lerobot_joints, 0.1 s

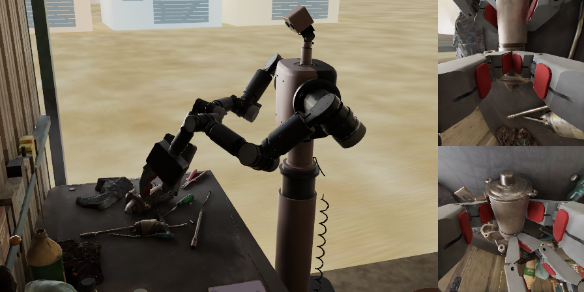R joints -50 117 -147 53 5 -66 10, 588 -2 21, 45 31 -84, -75 64 -16, 36. L joints -135 -104 142 -64 -18 69 73, 616 59 57, 44 -37 -82, -63 53 -57, 11. Torso joints 79. Base. Camera 468 1687 856, -8 -94 -34, -100 8 0
{"right_j1.pos": -50.0, "right_j2.pos": 116.8, "right_j3.pos": -146.5, "right_j4.pos": 53.1, "right_j5.pos": 5.3, "right_j6.pos": -66.3, "right_j7.pos": 9.6, "right_grip.pos": 34, "left_j1.pos": -134.7, "left_j2.pos": -104.4, "left_j3.pos": 141.6, "left_j4.pos": -64.3, "left_j5.pos": -18.4, "left_j6.pos": 69.0, "left_j7.pos": 73.4, "left_grip.pos": 10, "t1.pos": 79.3, "forward.pos": 0.0, "left.pos": 0.0, "turn_left.pos": 0.0}

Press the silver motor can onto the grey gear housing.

{"right_j1.pos": -49.8, "right_j2.pos": 116.9, "right_j3.pos": -146.5, "right_j4.pos": 52.5, "right_j5.pos": 5.4, "right_j6.pos": -66.0, "right_j7.pos": 9.5, "right_grip.pos": 2, "left_j1.pos": -134.7, "left_j2.pos": -104.4, "left_j3.pos": 141.6, "left_j4.pos": -64.3, "left_j5.pos": -18.4, "left_j6.pos": 69.1, "left_j7.pos": 73.4, "left_grip.pos": 10, "t1.pos": 79.3, "forward.pos": 0.0, "left.pos": 0.0, "turn_left.pos": 0.0}
